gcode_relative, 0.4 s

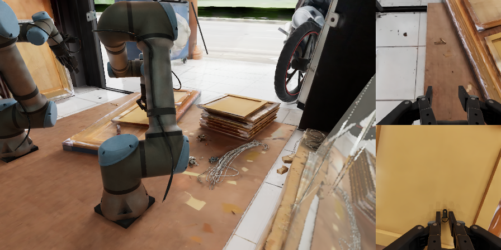R 538 -8 74, 0 0 -100, 52 -85 0, 18. L 434 436 282, 43 0 -90, 0 -100 0, 49. Camera -442 -845 575, 78 47 -41, 52 -85 0

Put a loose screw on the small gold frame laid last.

T1 G91 G1 X-0.3 Y-0.3 Z11.5 A0.0 B0.0 C0.0 S24.4
T2 G91 G1 X0.0 Y0.0 Z0.0 A0.0 B0.0 C0.0 S49.6
